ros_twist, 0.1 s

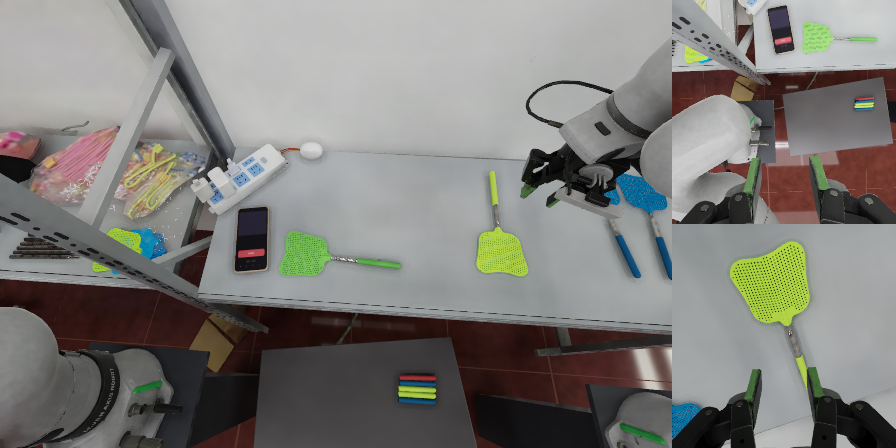R 394 -283 139, -1 8 -100, 31 95 7, 45. L 23 292 506, 26 1 -96, 1 -100 -1, 46. Camera 62 65 659, 43 6 -90, 8 -100 -3

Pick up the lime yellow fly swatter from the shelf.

right_twist: {linear: {x: 0.005, y: 0.029, z: -0.033}, angular: {x: -0.07, y: -0.01, z: 0.34}}
right_gripper: {position: 0.045}
left_twist: {linear: {x: -0.004, y: 0.002, z: 0.003}, angular: {x: -0.01, y: 0.02, z: -0.03}}
left_gripper: {position: 0.045}
